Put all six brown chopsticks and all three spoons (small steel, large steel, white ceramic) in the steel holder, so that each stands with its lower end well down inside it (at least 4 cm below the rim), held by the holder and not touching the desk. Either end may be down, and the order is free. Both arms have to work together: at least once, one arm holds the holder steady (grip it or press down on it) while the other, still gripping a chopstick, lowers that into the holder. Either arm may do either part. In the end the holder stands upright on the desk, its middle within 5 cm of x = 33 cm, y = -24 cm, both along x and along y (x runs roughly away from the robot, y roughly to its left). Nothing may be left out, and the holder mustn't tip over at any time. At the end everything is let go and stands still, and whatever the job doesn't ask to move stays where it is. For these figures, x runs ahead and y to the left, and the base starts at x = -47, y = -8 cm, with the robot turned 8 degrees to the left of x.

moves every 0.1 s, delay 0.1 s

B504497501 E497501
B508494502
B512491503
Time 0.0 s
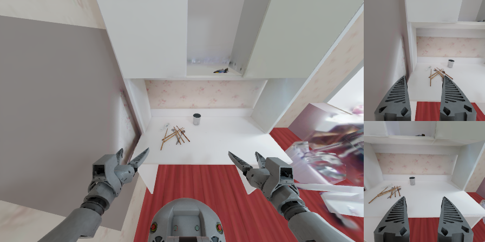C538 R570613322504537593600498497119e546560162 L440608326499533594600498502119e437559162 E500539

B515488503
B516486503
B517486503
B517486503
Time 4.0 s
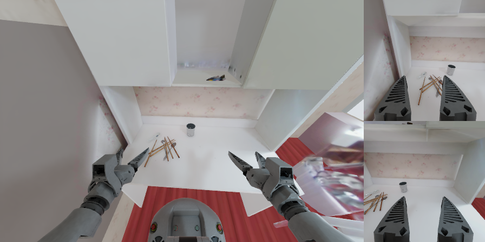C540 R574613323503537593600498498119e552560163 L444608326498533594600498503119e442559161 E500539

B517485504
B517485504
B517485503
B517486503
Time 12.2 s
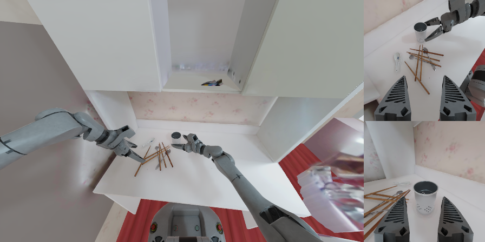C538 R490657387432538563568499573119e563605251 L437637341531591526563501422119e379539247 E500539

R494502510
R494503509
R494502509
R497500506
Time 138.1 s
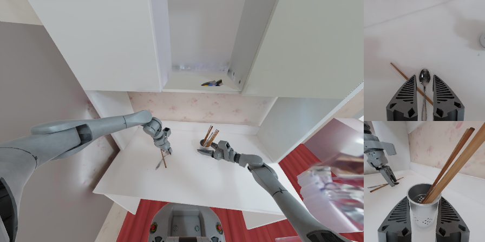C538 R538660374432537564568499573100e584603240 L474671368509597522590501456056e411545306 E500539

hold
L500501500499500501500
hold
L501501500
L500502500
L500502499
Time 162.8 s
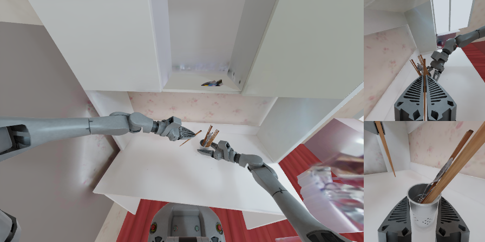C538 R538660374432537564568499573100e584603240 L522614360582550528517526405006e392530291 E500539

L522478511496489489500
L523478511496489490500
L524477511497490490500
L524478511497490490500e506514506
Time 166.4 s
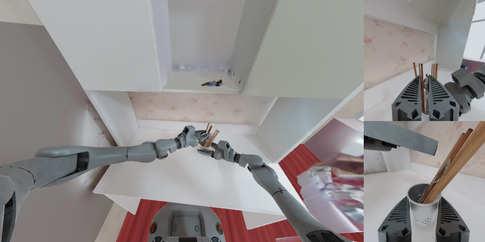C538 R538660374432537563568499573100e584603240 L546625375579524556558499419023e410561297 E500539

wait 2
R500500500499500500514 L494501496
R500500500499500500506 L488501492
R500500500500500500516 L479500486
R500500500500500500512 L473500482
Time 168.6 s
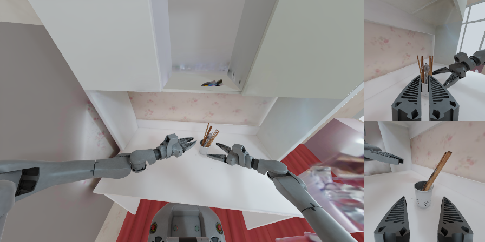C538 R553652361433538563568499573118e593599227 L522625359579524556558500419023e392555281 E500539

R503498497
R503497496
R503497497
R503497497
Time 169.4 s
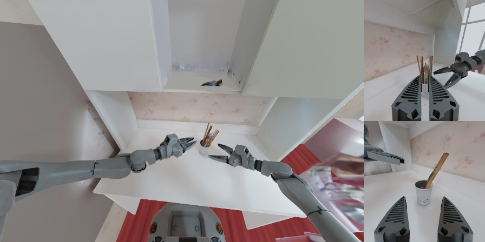C538 R555652358433538563568499573118e594598225 L522625359579524556558500419023e392555281 E500539

R499498501
R499498501
hold
hold
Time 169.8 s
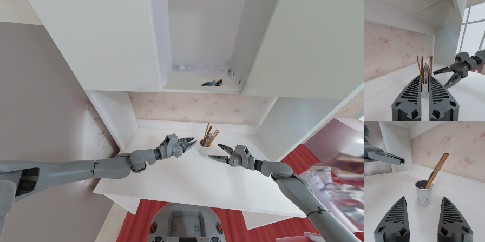C538 R555651358432538563568499573118e594598225 L522625359579524556558500419023e392555281 E500539

hold
hold
hold
hold
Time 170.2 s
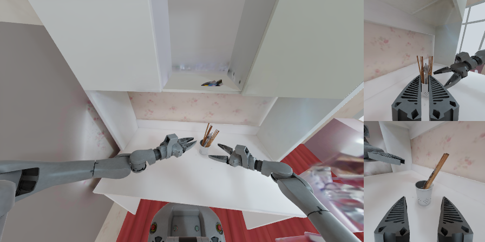C538 R555651358432538563568499573118e594598225 L522625359579524556558500418023e392555281 E500539

hold
hold
hold
hold
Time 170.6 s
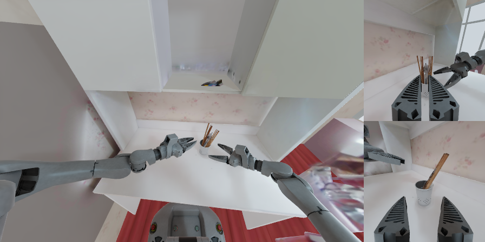C538 R555651358432538563568499573118e594598225 L522625359579524556558500418023e392555281 E500539

done
